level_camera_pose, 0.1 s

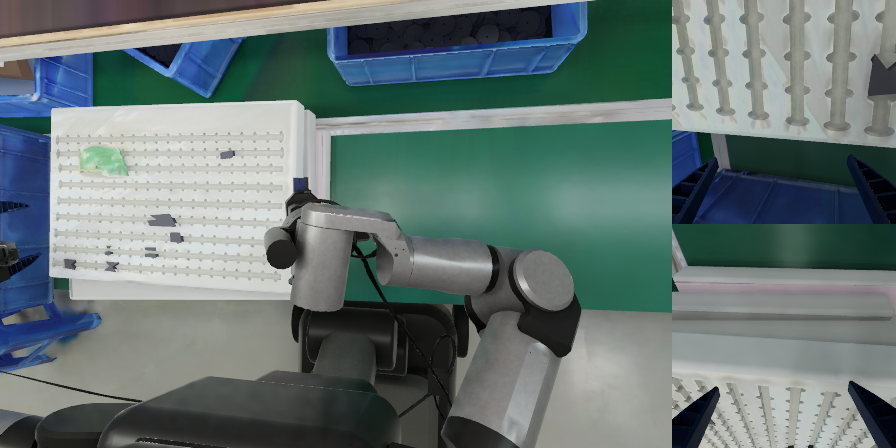R -241 752 -1, -37 92 13, -2 14 -99, 102. L -844 751 -25, 16 96 24, -3 25 -97, 102. Camera 995, -22 98 -1, 98 22 0
R440688250463592513498514401102 L289688244516596524497525403102

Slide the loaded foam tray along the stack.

R440688250463592514498514401102 L289688243515596524497524403102
